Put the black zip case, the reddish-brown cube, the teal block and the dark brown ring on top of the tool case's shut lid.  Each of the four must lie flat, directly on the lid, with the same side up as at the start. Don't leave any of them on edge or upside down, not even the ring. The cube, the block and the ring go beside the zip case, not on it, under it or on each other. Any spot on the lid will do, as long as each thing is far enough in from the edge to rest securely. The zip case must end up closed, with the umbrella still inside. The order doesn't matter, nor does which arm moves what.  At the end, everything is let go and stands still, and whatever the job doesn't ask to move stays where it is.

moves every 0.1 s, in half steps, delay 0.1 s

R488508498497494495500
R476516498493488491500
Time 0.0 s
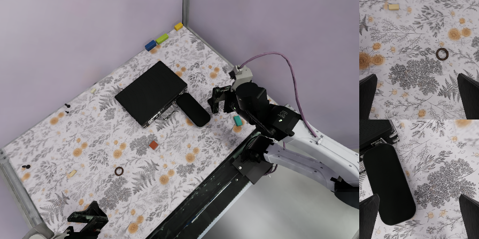C572 R538645326463553576593517534093 L425633227443551565569487571094

R458528497486478484500
R442532495485470479500
R432524497485466479500
R425508498488464484500
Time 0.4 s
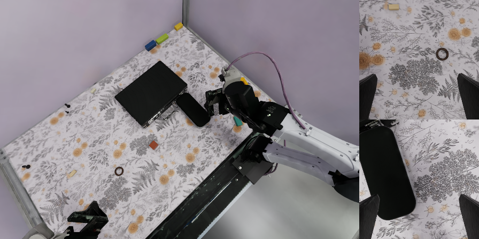C572 R533656324464567565591509541093 L425633227443551565569487571094

R427494503492466489500
R431496503492466489500
R439500503494468489500
R443502503494470489500
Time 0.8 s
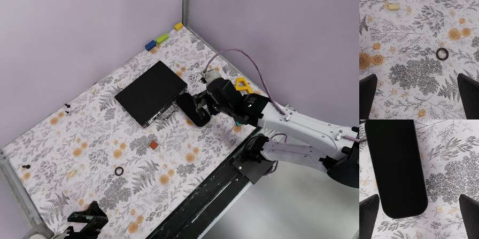C572 R526659324462574555585506552093 L425633227443551565569487571094

R449500502493474491500
R453496505495476493500
R465490505498482498500
R471490504500486500500
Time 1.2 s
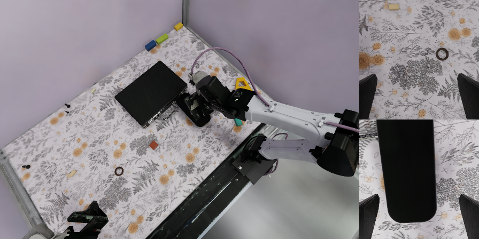C572 R520663323461580546579503561093 L425633227443551565569487571094

R473490502502490502500
R469492503502492502500
R469490507504492503500
R470490510503494505500
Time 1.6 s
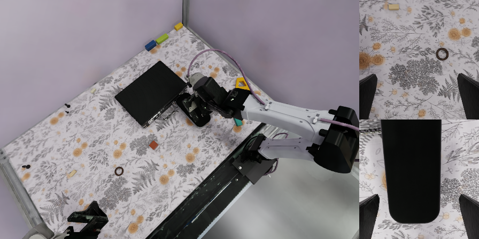C572 R519665322462582543577503563093 L425633227443551565569487571094

R472488514505496507500
R472486514507496509500
R472484514507496509500
R474482512507496507500
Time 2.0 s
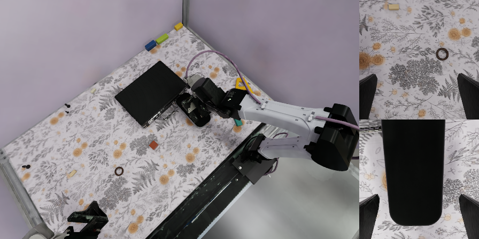C572 R519666322462582542577502564093 L425633227443551565569487571094

R476484510505496507500
R478484511505496507500
R480484511505496507500
R480484511505496507500
R480484511505496507500
R480484511505498505500
R482484511505498505500
R482484511505498505500
R482482511505498505500
R482482511505498505500
R482482511505498505500
R482482511505498505500
R482482511505498505500
R482482511505498505500
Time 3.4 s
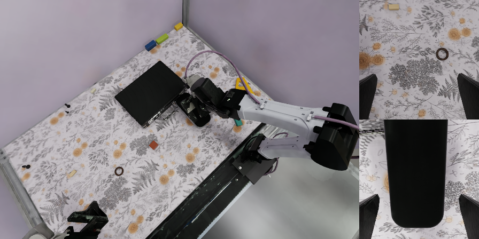C572 R518666322462582542577503564093 L425633227443551565569487571094

R484484510505498505500
R489488508505498505500
R495496505
hold
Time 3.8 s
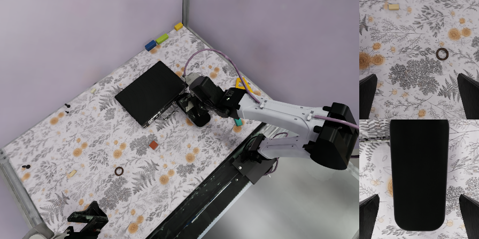C572 R516664323459580543576503565093 L425633227443551565569487571094

hold
hold
hold
hold
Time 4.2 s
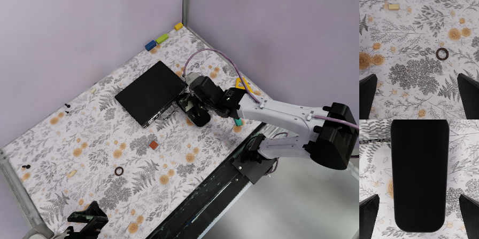C572 R515664324459580544576503565093 L425633227443551565569487571094

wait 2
R504502499
R499520504
R495540509
R492558511
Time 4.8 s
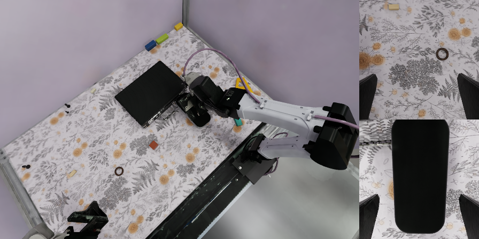C572 R514664324458579544575503565093 L425633227443551565569487571094

R497574506
R502572502
R501560504
R499542504
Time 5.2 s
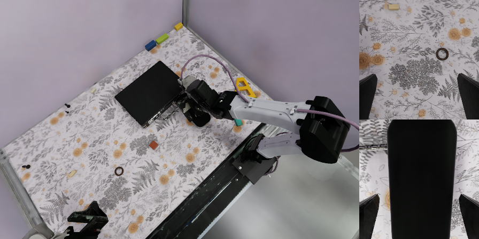C572 R513673325459580544575503566093 L425633227443551565569487571094

R502538502
R504536501
R509536497
R511538496
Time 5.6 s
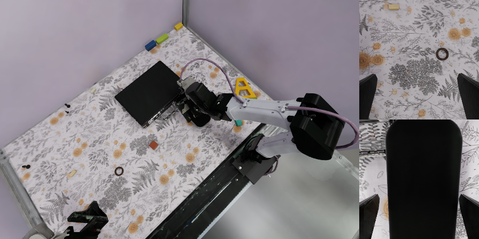C572 R512677326457579545575503566093 L425633227443551565569487571094

R513536494
R513536494
R513536494
R513536494
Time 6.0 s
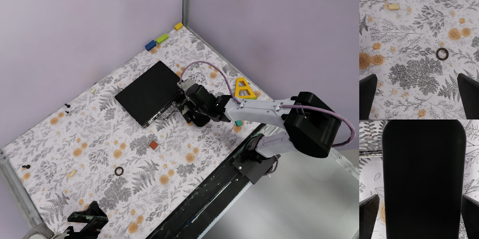C572 R512680326457579545575503566093 L425633227443551565569487571094

R511530494
R513524494
R513518494
R513518494
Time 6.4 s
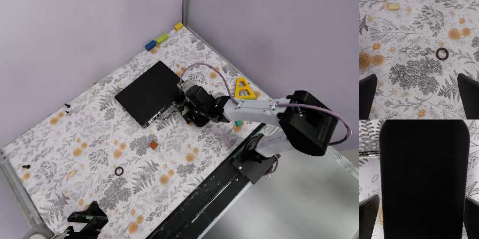C572 R512681326457578545575503566093 L425633227443551565569487571094

R513518494
R513518492496502497500
R513518492494502497500
R513518492495502495500
R515518492495502495500
R515518492495502495500
R515518492495502495500
R515518492495502495500
R515518492495502495500
R513516492494502497500
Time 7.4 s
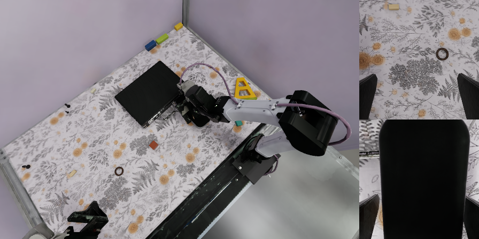C572 R512682326457579545575503566093 L425633227443551565569487571094

R513514494
R509508495
R504504499
R503504496
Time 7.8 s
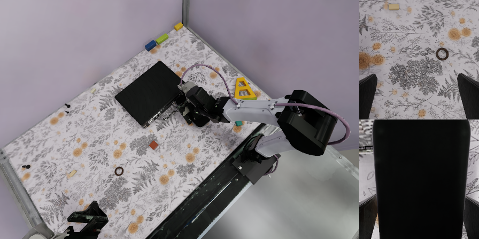C572 R513683326459580544575503566093 L425633227443551565569487571094

R503504496
R504504499
R502504498
R503504496
R503504496
R502504498
R502504498
R502504498498500500460
R502502498498500500460
R502502498498500500460
R502502498498502500460
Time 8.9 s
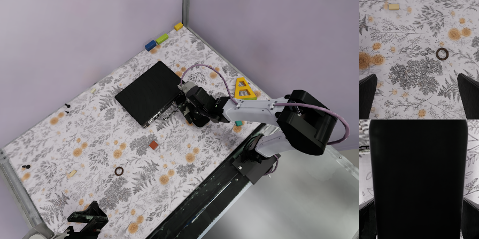C572 R513683326459580544575503566084 L425633227443551565569487571094

R503502496498502500460
R507474493
R510448487
R518402478
R518358474
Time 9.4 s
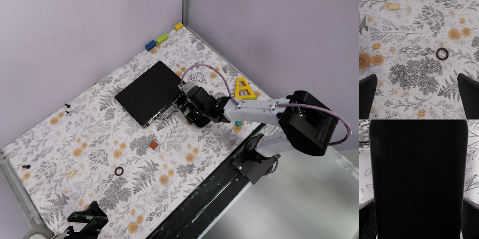C572 R515683325461581543575502566084 L425633227443551565569487571094

R498318490505500509490
R486350502506500511490
R486358502503500507490
R470392522498496500490
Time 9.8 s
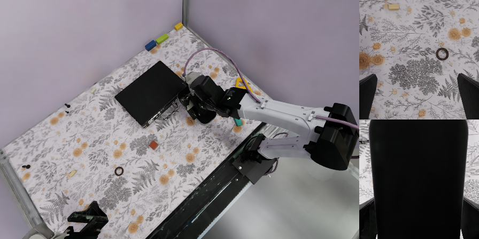C572 R515662324459579544575503566084 L425633227443551565569487571094

R446392546496494497490
R422414571501494504490
R422448575501492504490
R437474567502492502490
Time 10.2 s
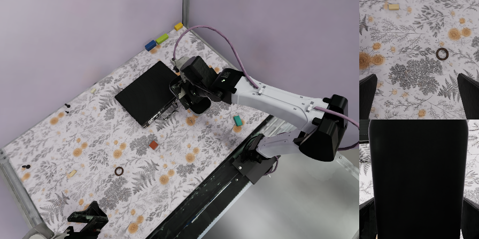C572 R505650333459581542574503567084 L425633227443551565569487571094

R452478549502494502490
R443468554505492507490
R436458561507492509490
R428454570506492511490
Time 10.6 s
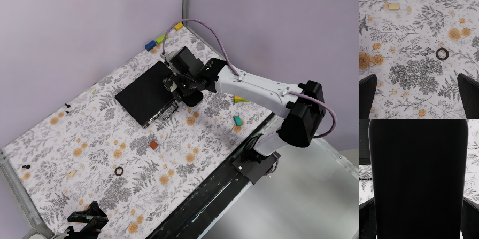C572 R500653339461583539573502568084 L425633227443551565569487571094

R423462577506494511490
R428472574507494509490
R440474559505494507490
R440482557507492507490
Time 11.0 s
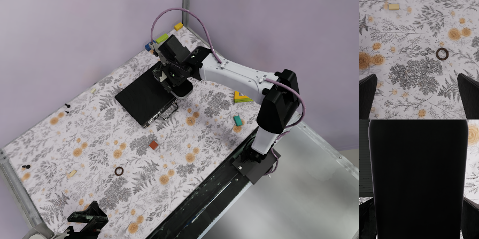C572 R490654349459583539572502570084 L425633227443551565569487571094

R440488557505492509490
R452480547507494509490
R457492544507494509490
R466496537507496509490
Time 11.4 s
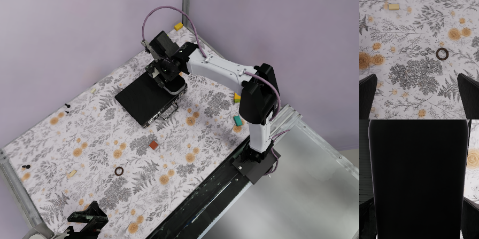C572 R483659356459583537570502571084 L425633227443551565569487571094

R464486533508496511490
R464486533510496514490
R467482529512498516490
R467480529512498516490
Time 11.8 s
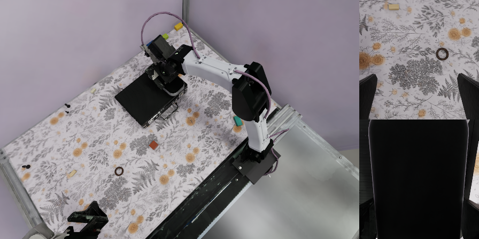C572 R482665358461585535569502572084 L425633227443551565569487571094

R472484526512498516490
R479492521508498513490
R483498516506498511490
R488498514507498509490
